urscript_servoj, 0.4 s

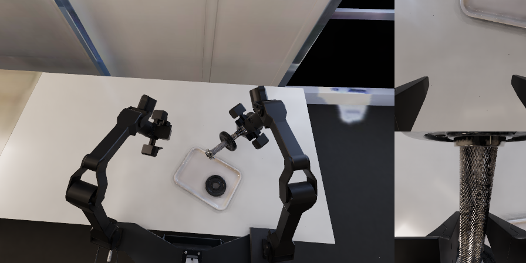R joints 11 121 109 -67 -12 60, 434 -176 150, 13 24 -96, -72 -64 -26, 20. L joints -14 111 91 -56 18 85, 393 150 119, 14 -35 -93, -97 15 -20, 86. Camera 58 -8 914, 43 2 -90, 7 -100 1
servoj([0.2005, 2.1171, 1.9011, -1.1759, -0.2142, 1.0483]) # right
rq_move(195) # right
servoj([-0.2519, 1.9363, 1.5801, -0.9801, 0.3110, 1.4763]) # left
rq_move(0) # left

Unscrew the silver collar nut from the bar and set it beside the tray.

rq_move(254) # right
servoj([-0.3202, 1.8381, 1.3254, -0.5748, 0.2561, 1.7747]) # left
